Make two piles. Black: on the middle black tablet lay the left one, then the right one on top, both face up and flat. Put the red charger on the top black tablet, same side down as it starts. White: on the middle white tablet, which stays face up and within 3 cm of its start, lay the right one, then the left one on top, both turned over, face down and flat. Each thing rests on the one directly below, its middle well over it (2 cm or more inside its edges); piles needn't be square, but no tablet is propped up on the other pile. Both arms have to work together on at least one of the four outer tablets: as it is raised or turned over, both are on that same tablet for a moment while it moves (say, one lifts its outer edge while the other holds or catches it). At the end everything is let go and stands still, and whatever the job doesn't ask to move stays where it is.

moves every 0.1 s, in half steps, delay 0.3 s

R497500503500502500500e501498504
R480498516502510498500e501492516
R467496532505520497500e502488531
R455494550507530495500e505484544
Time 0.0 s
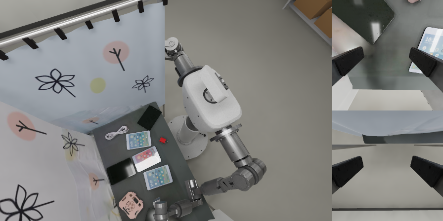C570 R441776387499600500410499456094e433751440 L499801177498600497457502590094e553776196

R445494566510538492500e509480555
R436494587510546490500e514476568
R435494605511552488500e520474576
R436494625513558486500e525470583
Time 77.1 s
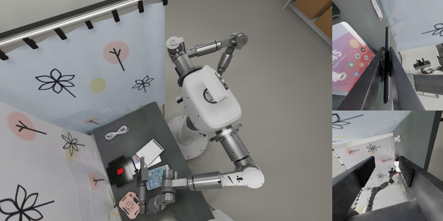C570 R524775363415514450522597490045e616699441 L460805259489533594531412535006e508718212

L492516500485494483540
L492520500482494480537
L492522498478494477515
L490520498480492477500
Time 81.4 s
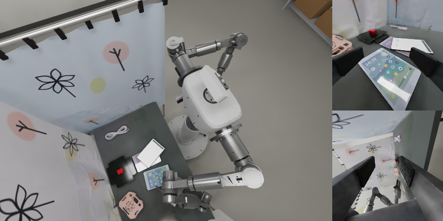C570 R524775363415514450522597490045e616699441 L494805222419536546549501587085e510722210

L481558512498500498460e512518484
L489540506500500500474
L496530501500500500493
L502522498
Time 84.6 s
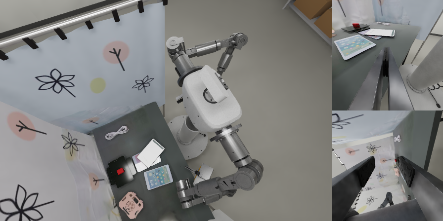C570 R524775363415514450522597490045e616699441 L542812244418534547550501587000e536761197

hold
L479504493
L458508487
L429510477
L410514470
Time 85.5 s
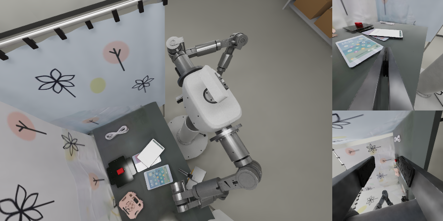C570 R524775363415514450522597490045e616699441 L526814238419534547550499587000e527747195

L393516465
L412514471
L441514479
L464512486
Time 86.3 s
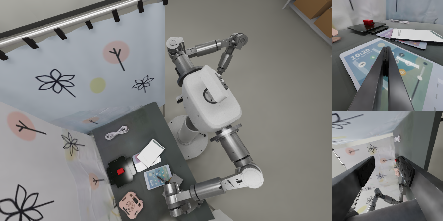C570 R524775363415514450522597490045e616699441 L489822226419534547550500586000e518727195

L557502502
L562502515
L562502524
L564502528
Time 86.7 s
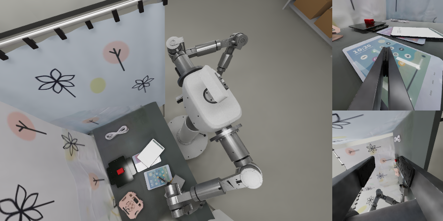C570 R524775363415514450522597490045e616699441 L495823224418533547550501587000e520731194

L561500530
L565502532
L565502532
L563502530
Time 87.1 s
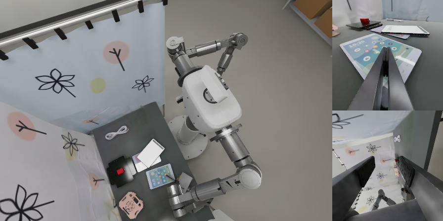C570 R524775363415514450522597490045e616699441 L508823229418533547550502587000e523738193

L563502530
L563502532
L560502533
L560502535e533540497
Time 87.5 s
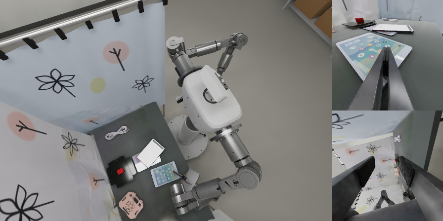C570 R524775363415514450522597490045e616699441 L521823235418533547550502586000e528747194

L549502529e530532494
L536502522
L524492513
L513484505
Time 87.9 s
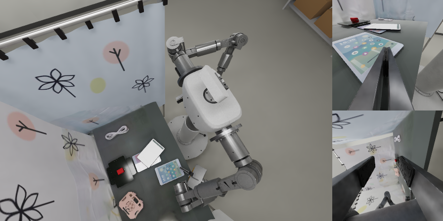C570 R524775363415514450522597490045e616699441 L534823243418533547550502586000e534756194

L513464495
L519446490
L517452489
L514462491e506484473
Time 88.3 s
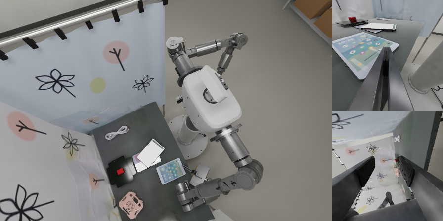C570 R524775363415514450522597490045e616699441 L539821245419534547550501586000e536759194

L507480495e505488478
L501496496
hold
hold
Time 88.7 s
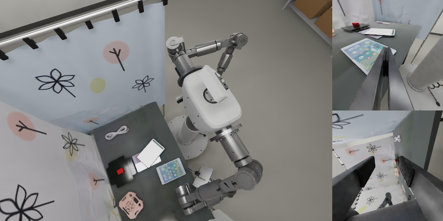C570 R524775363415514450522597490045e616699441 L543812243419535547550501586000e537757190

L480506496498494498500
L462514494498486498500
L439520487498476498500
L422526483498468498500
L414528482498464500500e493484496
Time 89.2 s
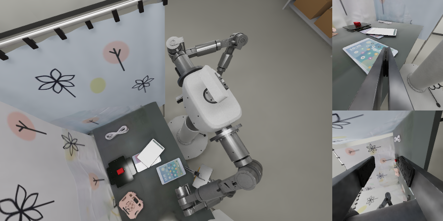C570 R524775363415514450522597490045e616699441 L540812242417536544547501588000e537756190

L412530481500464498500e495484495
L428524484500470498500
L444518486498478500500
L471516494500488500500
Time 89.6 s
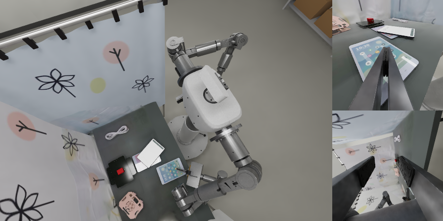C570 R524775363415514450522597490045e616699441 L523818239410537523525500597000e534753191

L491516496
L502516498
L510514500
L530508504500498502500
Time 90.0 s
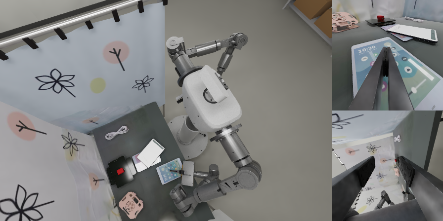C570 R524775363415514450522597490045e616699441 L513822237408537510511501599000e534752191

L547502510
L557502518501500504500
L562504526501500506500
L559502529501500506500
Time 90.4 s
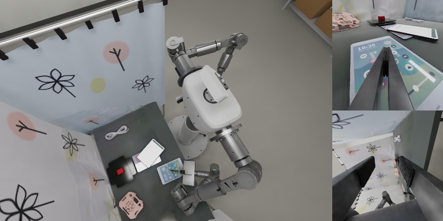C570 R524775363415514450522597490045e616699441 L516823237407535509510501600000e537757192

L559504531503500507500
L544504524
L533504517
L521494509
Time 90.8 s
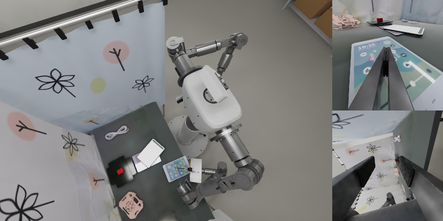C570 R524775363415514450522597490045e616699441 L529823242405530509509501600000e544768197

L511482504
L516464499
L523448499
L519456498e517502479
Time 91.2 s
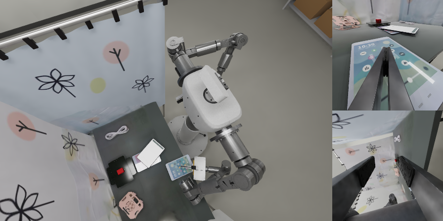C570 R524775363415514450522597490045e616699441 L535823245405530509510501600000e549774200

L515466499e523500468
L509482498
L502496498
hold
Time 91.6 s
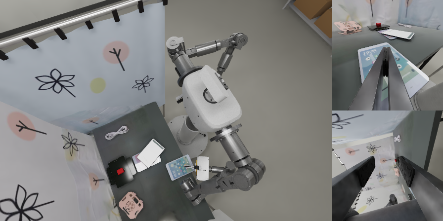C570 R524775363415514450522597490045e616699441 L539814245405530509510501599000e550774200

hold
L519492506507506504540
L538482514515512507540
L560472523527518510528e551518472
L580462529534524513505e566520461
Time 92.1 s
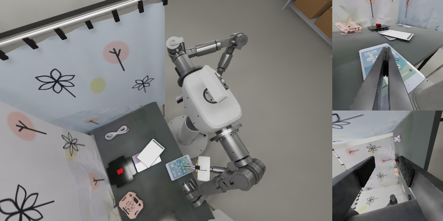C570 R524775363415514450522597490045e616699441 L541812245405530511511500599008e553775197

L596456531540526515500
L607450535545530518500
L588468529549522511500e559522490
L567486521551516503500e552518495
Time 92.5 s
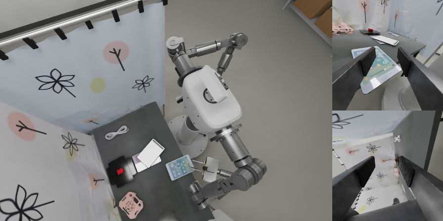C570 R524775363415514450522597490045e616699441 L555805250406517530526481595044e562779193

L530520504555502491500
L500548492561492480500
L486560487565488475500e527516516
L483566484566486471500e532510503
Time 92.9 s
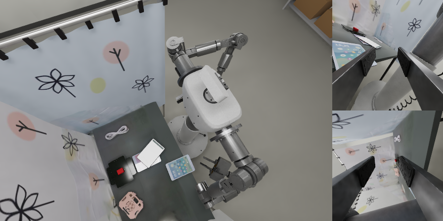C570 R524775363415514450522597490045e616699441 L571800255411497545540448576044e573784193

L479570481564486471500
L479568481564486471500
L477560483557486473500e519502496
L473552484548488478500e516496485
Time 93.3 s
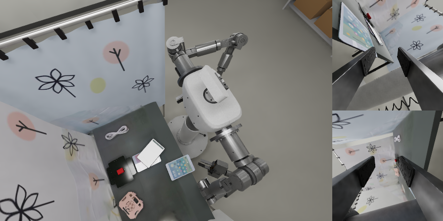C570 R524775363415514450522597490045e616699441 L568813252406495534520411541044e578788197

L457532483527494487500
L444512484509498496500
L448502487
L457500491
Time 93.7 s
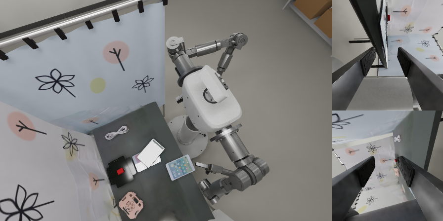C570 R524775363415514450522597490045e616699441 L562825249403501524500400503044e581788198

L477500495
L494500499
hold
hold
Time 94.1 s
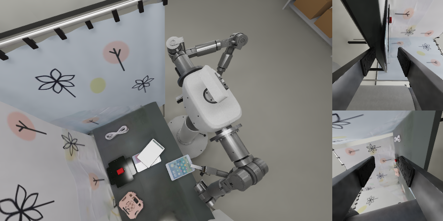C570 R524775363415514450522597490045e616699441 L552826246403500523500400501044e574785195

L500500500500500500460
L500500500500500500460
L500500500500500500476
L500500500500500502495
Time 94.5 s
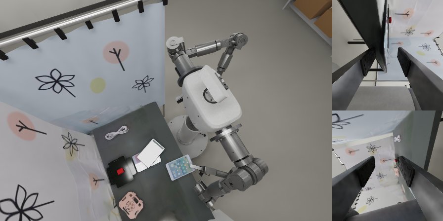C570 R524775363415514450522597490045e616699441 L552826246403500523500400501034e574784195

L500500500500500502495
L500500500500500500495
L502478500
L504456501500500502495
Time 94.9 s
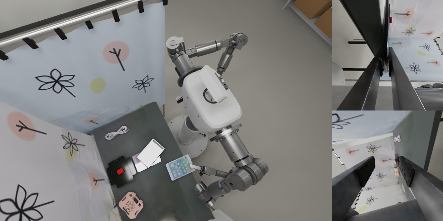C570 R524775363415514450522597490045e616699441 L552826246403501523499400501006e574784195

L502432500499502506495
L498416500496504507495
L478406497481510512495
L460400496468514518495e443438443
